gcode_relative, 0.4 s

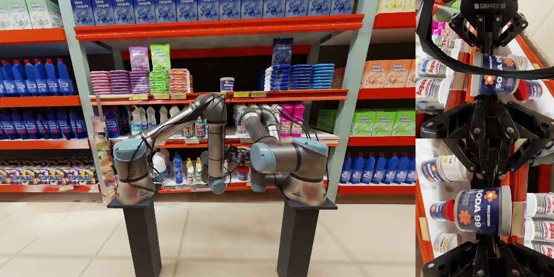R 435 -252 -92, 97 -15 -21, 21 -4 98, 16. L 465 -138 -93, 75 -63 -19, -21 5 -98, 15. Camera -559 14 277, 97 4 -25, 4 -100 -2

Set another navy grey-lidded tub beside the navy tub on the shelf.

T1 G91 G1 X3.0 Y36.6 Z65.4 A0.0 B0.0 C1.8 S15.1
T2 G91 G1 X-2.2 Y37.7 Z64.9 A-0.2 B0.0 C2.1 S15.5
